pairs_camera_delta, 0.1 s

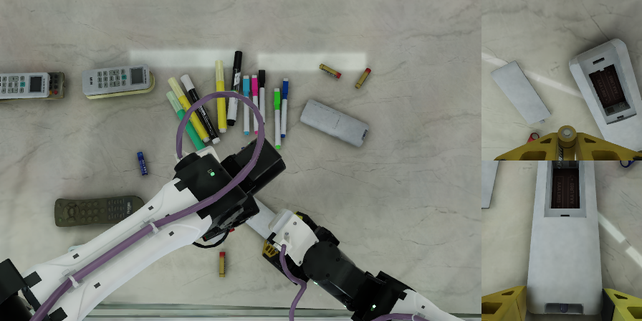R 68 129 823, -56 -34 75, 64 -76 14, 44. L -28 88 776, 3 22 98, 90 -43 7, 9. Camera 847, -1 -20 -98

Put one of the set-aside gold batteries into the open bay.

R: position x=+0 y=+0 z=+0 rotation rx=+0.1 ry=-0.1 rz=+0.0 grip=-10 | L: position x=+18 y=-35 z=-2 rotation rx=+4.7 ry=-9.0 rz=-21.3 grip=-5
